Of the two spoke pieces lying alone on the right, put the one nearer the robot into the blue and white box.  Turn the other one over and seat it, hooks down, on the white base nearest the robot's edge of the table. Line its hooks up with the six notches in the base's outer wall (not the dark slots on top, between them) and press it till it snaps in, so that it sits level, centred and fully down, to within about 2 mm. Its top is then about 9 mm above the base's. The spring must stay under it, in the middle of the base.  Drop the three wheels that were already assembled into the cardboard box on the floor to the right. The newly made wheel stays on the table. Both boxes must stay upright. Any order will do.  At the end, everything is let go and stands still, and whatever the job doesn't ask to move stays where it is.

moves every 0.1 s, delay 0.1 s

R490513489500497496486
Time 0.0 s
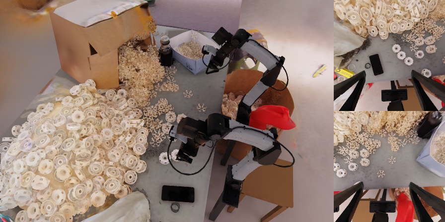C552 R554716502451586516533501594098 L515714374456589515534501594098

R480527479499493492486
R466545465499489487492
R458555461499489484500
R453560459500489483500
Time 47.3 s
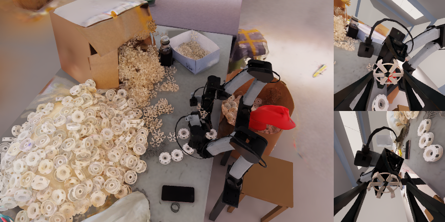C552 R545739433464502407505600500084 L548738437531500595583452473062

R499499513501505502500
R498501527502510503500
R491508536507522503500 L499504505495498493490
R484515537511531502500 L498507510490495485490
R482524535519535499500 L497513516482491476490
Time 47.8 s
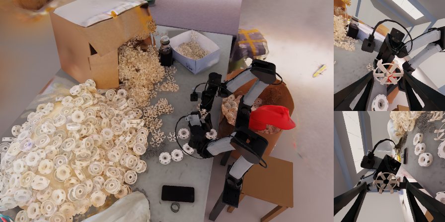C552 R543738442451503413501600503084 L548738437530500595582449474062

R480534537524537496500 L495517521476488469490
R483542542530536491500 L495523521469485466490
R488545544534534488500 L496530519465483465490
R495545546539530485500 L500536514460482466490
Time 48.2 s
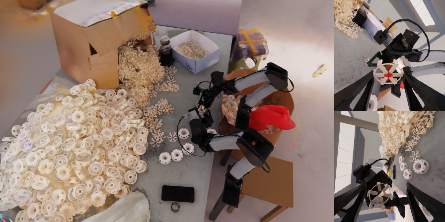C552 R538747454423523441507596528084 L548742444522517596566425498062

R500540547542526484500 L503539510457481468490
R506536546544520482500 L507540503454481472490
R512535545545516479500 L510541497452480476490
R518531545546512477500 L513542489450480480490
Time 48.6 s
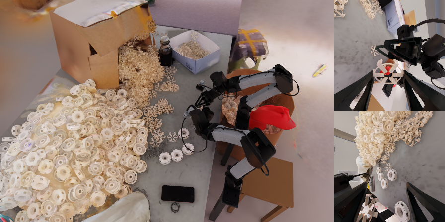C552 R538758467419552474530575559084 L551748450517547586544418537062

R522527545546509476500 L515545483447481484490
R526523545546505475500 L516544475445482489490
R529520545545503473500 L517541469444482493490
R528523541540501474500 L517534461444484499490
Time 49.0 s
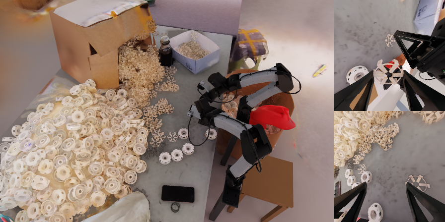C552 R544767478433574505546536581084 L557756450513580559530440574062

R527525537536500476500 L516529456444485504490
R519525527525500484500 L512526453448487508490
R512523518515500490500 L508525452451489511490
R507517511508501495500 L502528458464491509490
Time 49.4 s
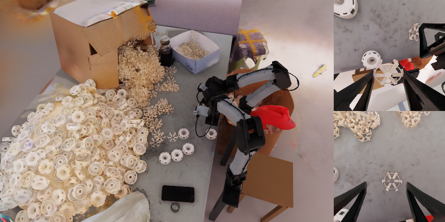C552 R551775486448582525548504588084 L563761444504598520526480594062

R500507507505501499500 L498529468475493506490
R496499505504501502500 L496525477485494504490
R496498504503501502500 L497524482489496502490
R498499503 L498520486491497501490
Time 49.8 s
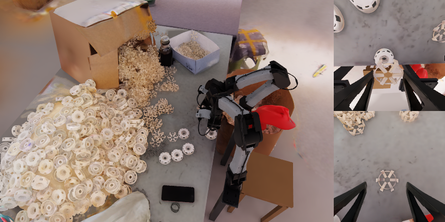C552 R552777488449582527548501588084 L563767439499600505523495597062

R498500502 L498516490492497500490
L498513492493497500490
L499512491493497500490
L499511491493497500490
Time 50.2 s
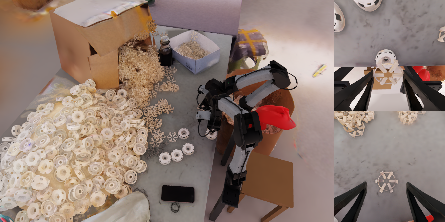C552 R551777488449581529548499587084 L563768439498600504523496597062

L499510491493497500490
L500509491494498500490
L500506492495499500490
L500502493497499500490
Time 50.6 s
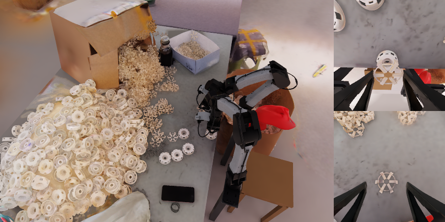C552 R551777488449581529549499587084 L563770437498600500521500598062

L501501495
L501501497
hold
hold
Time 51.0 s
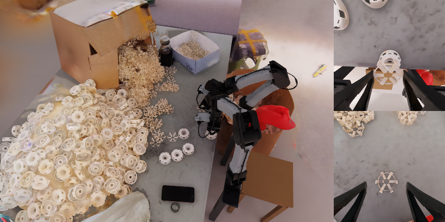C552 R551777488449581529549499587084 L563771436498600498520502598062

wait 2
R499511499
R498522499
R498528499
R496524500
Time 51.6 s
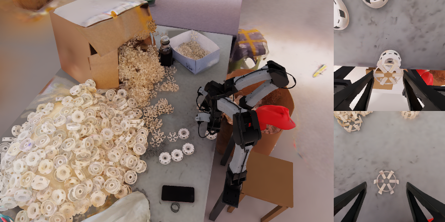C552 R553782488451582529548498588084 L563771436498600498520502598062

R491513501500501505500
R490507502500501506500
R490503502500501505500
R493503501500501504500
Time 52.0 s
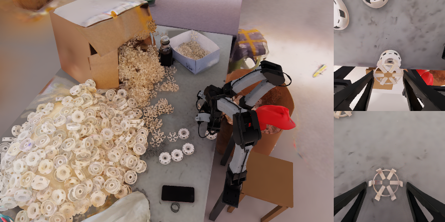C552 R552789488451582529548498588084 L563771436498600498520502598062

R496502501500501502465
R500502501500501501465
R502502501500501500481
R503503500499501499488
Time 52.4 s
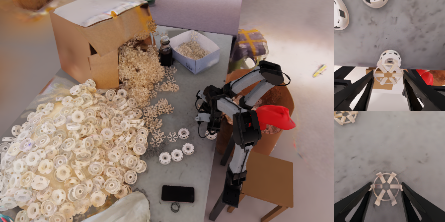C552 R550789488448580529548500588062 L563771436498600498520502598062

R503502500499501499488
R503502500499501499488
R503485504 L501502503
R504468507499502499490 L503506505
R505452528500506500490 L503510505
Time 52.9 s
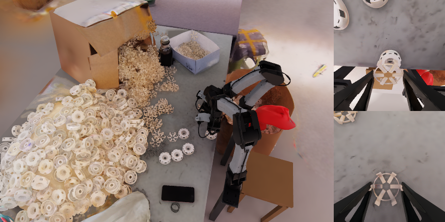C552 R552787488449581529549499587062 L563771436498600499521502598062

R504441548501510501490 L502513504
R510445563501512499490 L500515503
R514452563500509497490 L500514504
R514455561499507497490 L499510504
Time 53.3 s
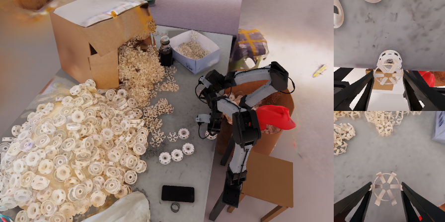C552 R553770507452578539563500577062 L564774436498600498521503598062

R511456560499506498490 L499507504
R509457562500506499490 L499504504
R508458565500507500490 L500503504
R508462569500508500490 L500503503
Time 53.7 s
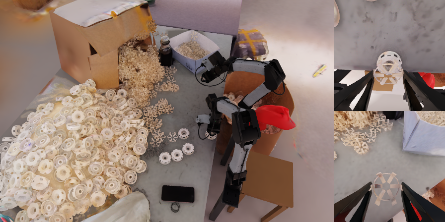C552 R558757531460579547575499566062 L564775437498600499521502598062

R508465571500509501490 L500503502
R508470573501509501490 L500502502
R509474574501509501490
R509479577501509501490
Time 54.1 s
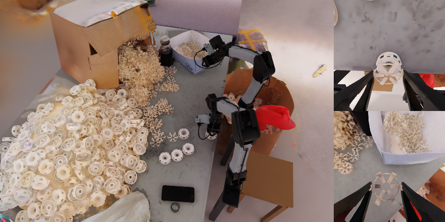C552 R562748560469578554585499552062 L564776437498600498521502598062

R509482579501510502490
R509486572501509502490
R508489565501508502490
R506491546501506502490
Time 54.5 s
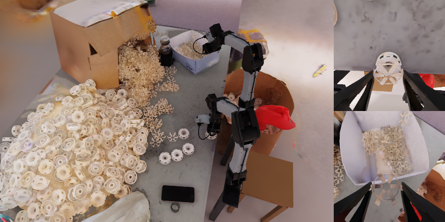C552 R566745586475577558591499540062 L564776437498600499521502598062

R504492533501504501490
R502493516
R500492508
R500493504
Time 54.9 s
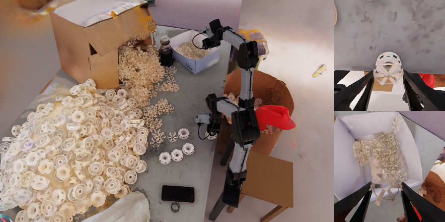C552 R567745593477577559593499538062 L564776437498600498521502598062

R500493503
R500493504
R500494504
R500497503
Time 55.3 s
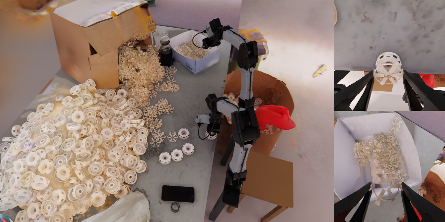C552 R567744594477577560593499538062 L564776437498600498521502598062

hold
hold
hold
hold
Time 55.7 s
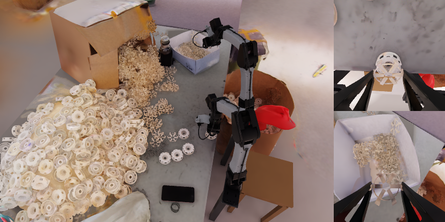C552 R567744594477577560593499537062 L564776437498600498521502598062

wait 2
R493502517503496502490 L500503501
R486506534506492503490 L500505501
R477512558510486505490 L500508501
R470516572514482505490 L500509501
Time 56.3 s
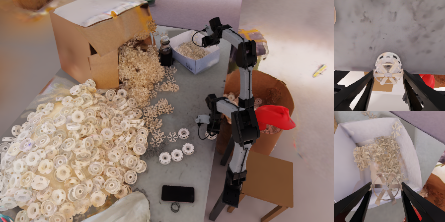C552 R564746602473575560591501540063 L564777438498600498521502598062

R470528569513481505490 L500509500
R471538558511482504490 L501510498
R479540534506486502490 L501511496
R486536518503490500490 L501512496
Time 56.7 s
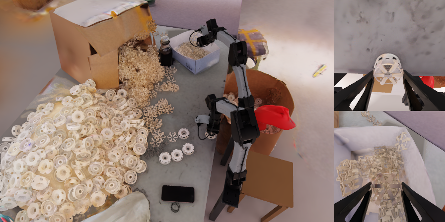C552 R557760621461570560585502553063 L563779438498600499521501598062

R491524507503493500490 L501513497
R494514505504495500490 L501514497
R495514504505496501490 L501513496
R497520502503497500490 L501512497
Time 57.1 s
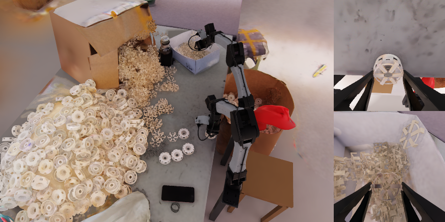C552 R555767623459570559583502556063 L564780438498600499521501598062

R497516501502498500490 L501503496
R497505503503498500490 L501497496
R497502503504498500514 L501494496
R498503502503498500513 L501491496
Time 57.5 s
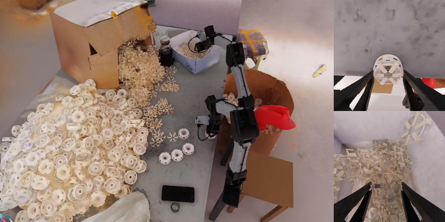C552 R555770623459569559583502556064 L564780438498600499521501598062

R498504501502498499510 L501492496
R498504500 L500492498
R498486500502498500500 L500493499
R498467499 L500493500
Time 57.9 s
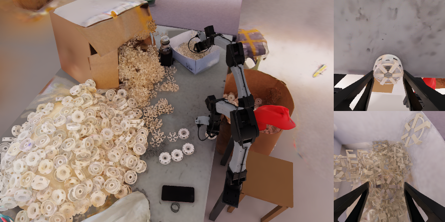C552 R555770623458569559582501557074 L564780437498600498521503598062

R501442493504500501500 L500493500
R503419487506501502500 L500493500
R514429459500507499500 L500494500
R524434438495514497500 L500494501
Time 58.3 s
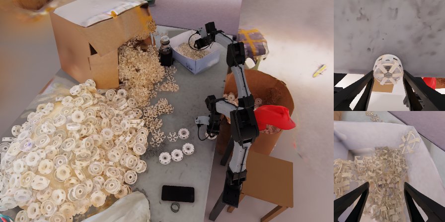C552 R555760622458567561582500557074 L564780437498600497521503598062

R530449427491518496500 L500495501
R528463429490519495500 L500495501
R522481445491516496500 L500497501
R520495458491514496500
